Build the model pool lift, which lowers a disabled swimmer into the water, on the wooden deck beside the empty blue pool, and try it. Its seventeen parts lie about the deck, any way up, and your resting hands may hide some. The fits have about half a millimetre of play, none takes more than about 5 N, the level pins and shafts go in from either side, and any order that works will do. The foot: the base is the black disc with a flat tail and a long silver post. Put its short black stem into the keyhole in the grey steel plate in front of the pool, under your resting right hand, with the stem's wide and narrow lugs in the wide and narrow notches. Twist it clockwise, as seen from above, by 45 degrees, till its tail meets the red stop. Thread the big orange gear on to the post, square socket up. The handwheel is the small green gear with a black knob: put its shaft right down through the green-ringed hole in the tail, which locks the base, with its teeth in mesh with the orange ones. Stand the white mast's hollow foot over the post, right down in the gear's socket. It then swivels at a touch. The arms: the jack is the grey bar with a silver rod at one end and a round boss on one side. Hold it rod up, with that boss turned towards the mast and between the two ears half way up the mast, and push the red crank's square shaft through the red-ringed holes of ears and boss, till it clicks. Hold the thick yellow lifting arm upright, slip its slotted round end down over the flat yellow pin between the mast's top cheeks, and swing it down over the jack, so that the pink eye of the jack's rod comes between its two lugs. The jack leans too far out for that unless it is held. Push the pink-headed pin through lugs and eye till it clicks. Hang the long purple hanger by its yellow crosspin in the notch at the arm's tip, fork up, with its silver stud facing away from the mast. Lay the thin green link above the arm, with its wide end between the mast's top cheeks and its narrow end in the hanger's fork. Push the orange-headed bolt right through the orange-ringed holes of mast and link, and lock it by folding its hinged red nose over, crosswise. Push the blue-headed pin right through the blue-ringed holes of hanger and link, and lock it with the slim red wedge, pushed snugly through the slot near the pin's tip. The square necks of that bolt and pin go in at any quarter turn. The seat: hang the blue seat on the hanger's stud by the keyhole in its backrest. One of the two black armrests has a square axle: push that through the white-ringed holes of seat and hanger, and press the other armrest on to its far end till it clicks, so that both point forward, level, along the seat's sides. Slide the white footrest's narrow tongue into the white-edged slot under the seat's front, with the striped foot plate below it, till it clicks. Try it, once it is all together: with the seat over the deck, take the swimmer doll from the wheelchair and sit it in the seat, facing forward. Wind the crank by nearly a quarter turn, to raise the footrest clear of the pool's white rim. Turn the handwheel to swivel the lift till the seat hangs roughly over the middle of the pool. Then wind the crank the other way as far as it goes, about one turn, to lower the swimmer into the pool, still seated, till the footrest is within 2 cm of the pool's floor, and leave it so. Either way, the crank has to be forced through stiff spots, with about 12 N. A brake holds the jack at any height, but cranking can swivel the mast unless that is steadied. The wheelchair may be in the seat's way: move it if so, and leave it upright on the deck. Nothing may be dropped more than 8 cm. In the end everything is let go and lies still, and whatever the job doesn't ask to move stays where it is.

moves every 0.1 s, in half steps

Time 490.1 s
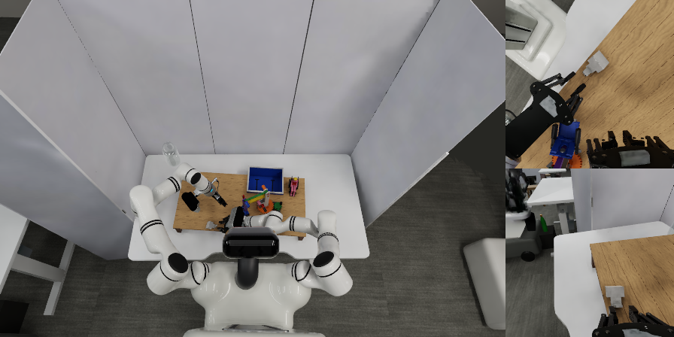C561 R465846361428568515520499598025e572770335 L467830386528596509436512576018e410734341

R504504499
R504504499
R504504499
R503504500
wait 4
R489510502
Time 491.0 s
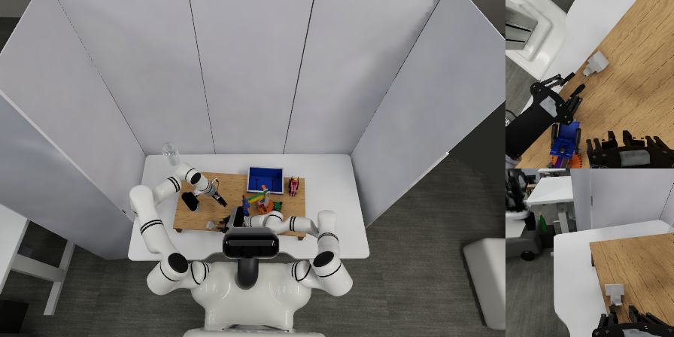C561 R465847361429568515520499598025e572770335 L467830386528596509436512576018e410734341

R479518503499498499500
R476516501
R479510503
R484512501
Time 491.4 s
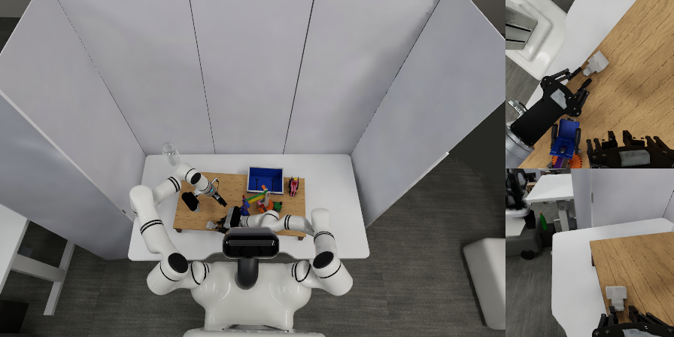C561 R461851362429569514519499598025e567770336 L467830386528596509436512576018e410734341

R486510499
R489506500
R489506500
R489508500
